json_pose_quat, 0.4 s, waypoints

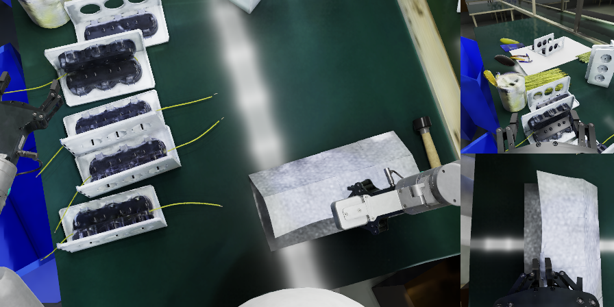R 253 -171 79, -1 48 -88, 96 24 12, 8. L 468 323 245, 93 -25 -26, -26 -97 -1, 70. Camera 124 49 1062, 25 -2 -97, -9 -100 0
{"right": {"position": [0.253, -0.171, 0.079], "rotation": [0.156, -0.587, -0.770, -0.194], "gripper": 0.008}, "left": {"position": [0.468, 0.323, 0.245], "rotation": [0.076, 0.786, -0.104, 0.605], "gripper": 0.070}}

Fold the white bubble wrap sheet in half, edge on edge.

{"right": {"position": [0.241, -0.175, 0.050], "rotation": [0.174, -0.596, -0.765, -0.171], "gripper": 0.000}}
